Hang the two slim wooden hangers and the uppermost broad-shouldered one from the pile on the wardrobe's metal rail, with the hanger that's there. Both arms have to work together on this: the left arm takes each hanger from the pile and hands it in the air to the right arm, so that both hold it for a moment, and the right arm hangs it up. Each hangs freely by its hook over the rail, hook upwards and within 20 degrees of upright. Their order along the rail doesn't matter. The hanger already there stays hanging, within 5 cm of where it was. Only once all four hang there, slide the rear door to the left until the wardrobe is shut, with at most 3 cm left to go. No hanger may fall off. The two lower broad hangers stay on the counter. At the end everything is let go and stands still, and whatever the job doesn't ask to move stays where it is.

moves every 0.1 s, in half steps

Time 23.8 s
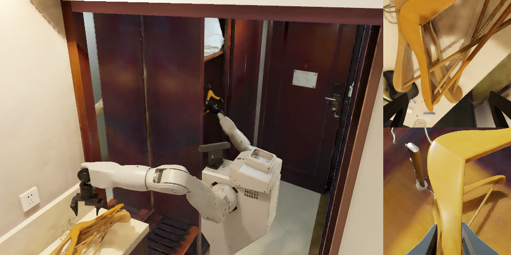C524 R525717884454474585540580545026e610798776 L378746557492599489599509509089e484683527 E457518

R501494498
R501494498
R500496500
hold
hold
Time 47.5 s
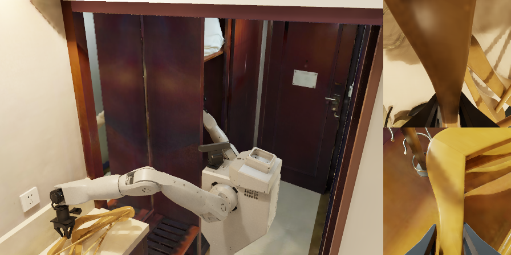C524 R490716902448467578527581552028e567794782 L353772550508597478594485468023e453695546 E457518

L544414513507500517490
L533436514507500515490
L527454507505500510490
L513478500
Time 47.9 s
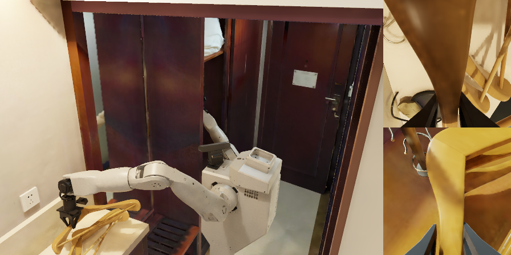C524 R490716902448467578527581552028e567794782 L359760553499598482594495468023e464686542 E457518

L503494497
hold
hold
hold
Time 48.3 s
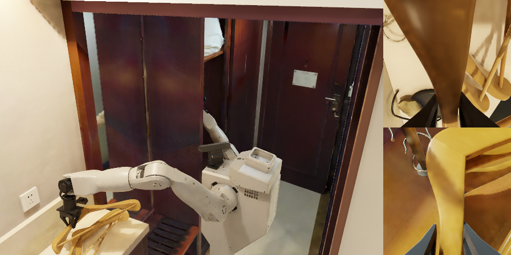C524 R490716902448467578527581552028e567794782 L359760552499598483595496468023e464686542 E457518

hold
hold
hold
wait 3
R500500500500500500531 L507494509502502501490
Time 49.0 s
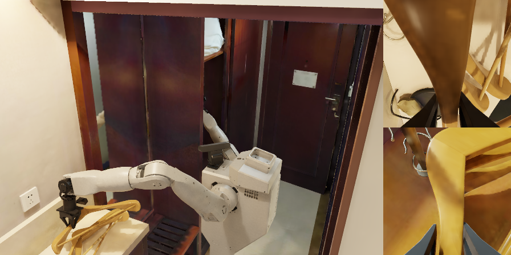C524 R490716902448467578527581552029e567794782 L359761552499598482595495468023e465685542 E457518

R500502500500500500531 L515490518503506503490
R498502499500500500527 L532476541506512508490
R499504502501500498507 L544456556510516514490
R508506494 L553442565511518517490
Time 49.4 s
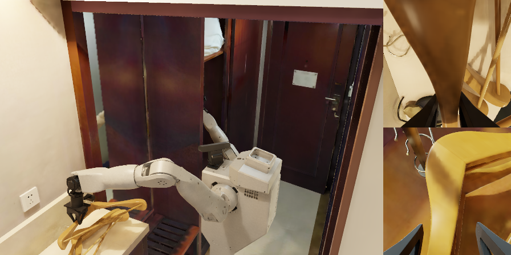C524 R490715901448466578527580553057e567795782 L366758560493599487592501461023e472681540 E457518

R517506487 L554440570510520519490
R530512475 L554444570510520519490
R531518479 L534464542507512511490
R537520473 L535464540507512511490
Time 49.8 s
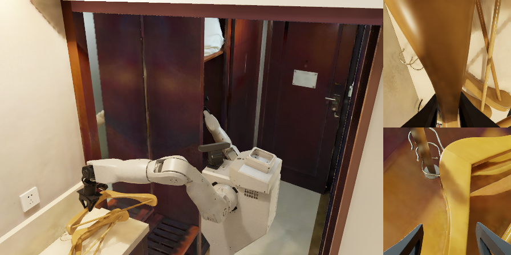C524 R496715897448465578526580554057e573799781 L374749571482598495586514451023e484676535 E457518

R531518477 L519478524504508508490
R533518467 L537476540506512508490
R538518465503500499500e534538482 L522476529506508508490
R541516455504498499500e538546477 L535462546508512513490e537500473
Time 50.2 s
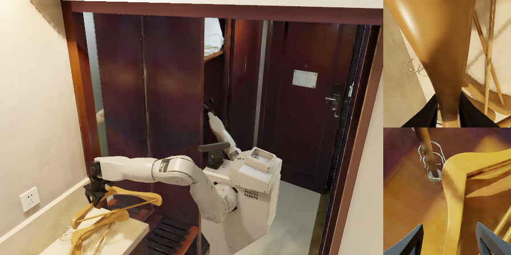C524 R505715890448463577525580555057e581804779 L380746577476597499582519447023e490675533 E457518

R535520459503498499500 L521474531506508508490e524504479
R532526450505496498507 L535470546509514510490
R529524453505496498507 L520480528506508506490
R541524444507496498500 L533480544507514509490
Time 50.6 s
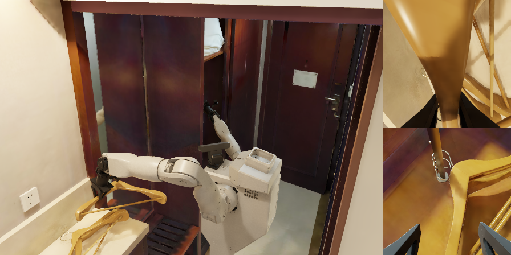C524 R513716882448460575524578558063e587811775 L384741584472596504578525443023e495675530 E457518

R533518454507498498500 L523480531506510506490
R543514437513496500506 L532468547509514510490
R528516450509496499506 L519480530506510506490
R547516427513496500500e520558454 L532476547509514510490
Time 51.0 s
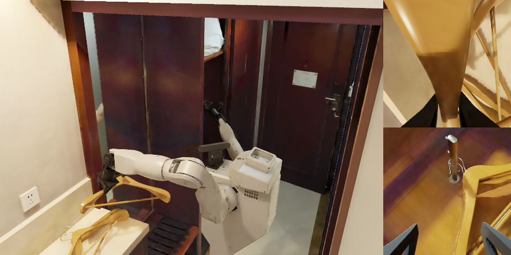C524 R523715870446453570521573565068e593820768 L389737592467594511572533438023e499675528 E457518

R562510407518494502508e522568442 L542470561513518511490
R578504385525492507508 L551458579516524514490
R569516389524494504510 L552458582516524514490e516522465
R566514390522494504507 L549464579516524514490e507524467
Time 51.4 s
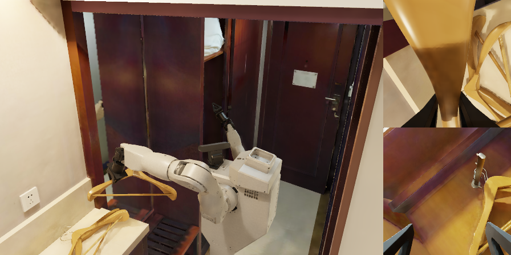C524 R539712848446439558515561578079e598832757 L399730607461589525559544432023e503676524 E457518

R559508385524492504510 L547468578519524513490
R554500381527490507507 L545470577517524512490
R541498379529488508506 L545468582517526512490
R532498378530488511500 L547470584519526511490
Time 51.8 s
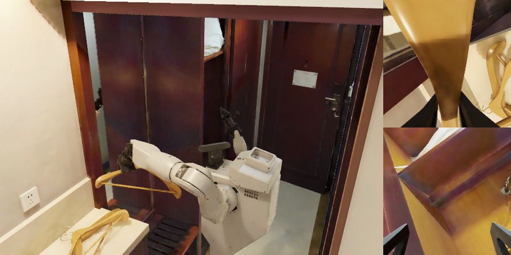C524 R551710823447424539505543590088e600841746 L408724623459582541543557429023e503679520 E457518

R519494373531486513500 L545474584520526509490
R512490369533484514500 L544476585520528509490
R505484366536484517500 L544476587518528509490
R501482365536484517500e464526470 L542478587518528509490
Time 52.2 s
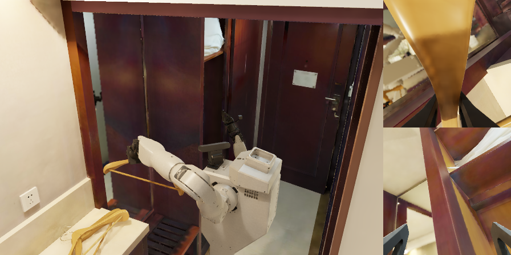C524 R553706796453413512491519598089e597847738 L416718640462572558525569432023e500681519 E457518

R498482366536482517500 L540482586518526509490e457516502
R497480363536480517500 L540482584518526509490e452518504
R487490373531480515500 L540482584519528507490
R477500378526476511500 L539484583519528507490
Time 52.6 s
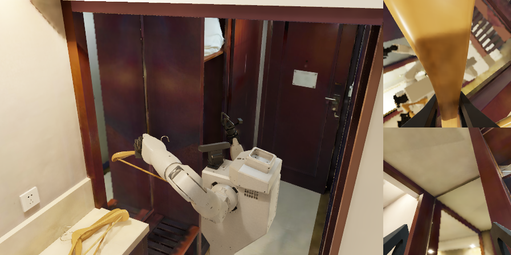C524 R552703772462409487478495597089e592850735 L424714655470563571510577437023e493683521 E457518

R461518389518472504500 L538480585518528509490
R453526399513470500500 L540480586518526509490
R435544407506464496500 L540482586518526509490
R425556417500462489500 L538482585518526509490
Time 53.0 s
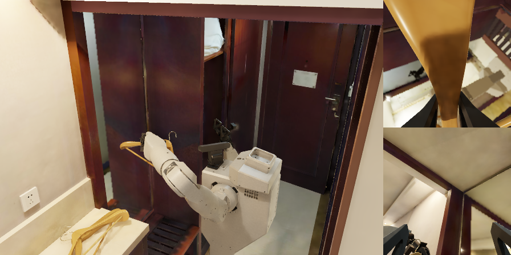C524 R539709748468411468454485587089e589854728 L434709675482549585492586449023e486681528 E457518

R415568428493460483500 L538482585516526508490
R410574430490458480500 L536478585516526508490
R404578430490458480500 L538478585518528510490e454494552
R406578431490458480500 L538478585518526510490e451496555
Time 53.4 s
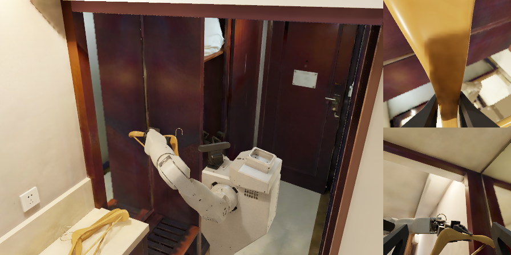C524 R521723733467413463428497570089e592858717 L442704692496538593477590462023e478679538 E457518

R405576433490458480500 L536482585517526506490
R405576433492458480500 L535482582517524506490
R406576435493460478500 L531484570514522507490
R407572438493462478500 L524488557511518506490
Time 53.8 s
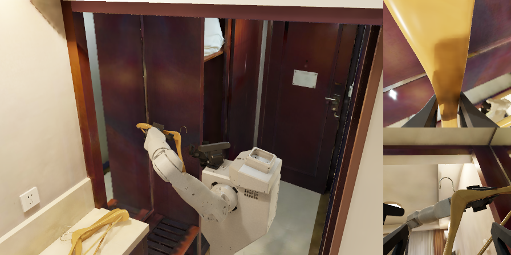C524 R502737718468415458411511545089e592860713 L449702707510529595468592476023e471677549 E457518

R423562448493468483500e483506488 L514490539508512503490
R435552456496472486500e478506490 L510486527508508503490
R458530475496482492500 L505490510504504501490
R472518484498490495500 L501490503
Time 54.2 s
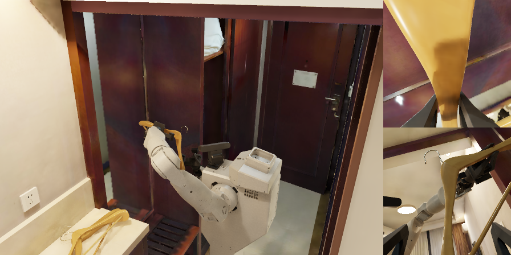C524 R491746710468417454406521529089e589860711 L451701711513526596466592479023e469677553 E457518

R486510493 L500490500
R494506498 L500490500
R498504499 L502490501
R498504499 L502490501
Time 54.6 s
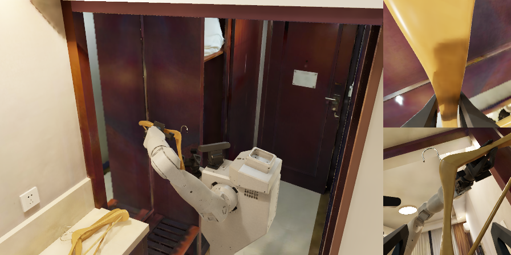C524 R490747709468417454406521527089e589860711 L451701711513526596466592480023e469677553 E457518

R498504499 L502492501
R498504499 L500494500
R498504499
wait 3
R496494488500500500496
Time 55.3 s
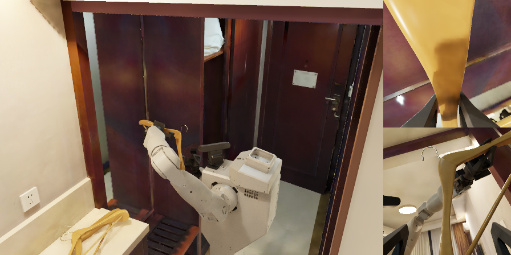C524 R490747709468417454406521528089e589860711 L451700711514526596466592480023e469677553 E457518

R492488476
R482472449499500497482
R479456427497502497484
R478444424498502499480
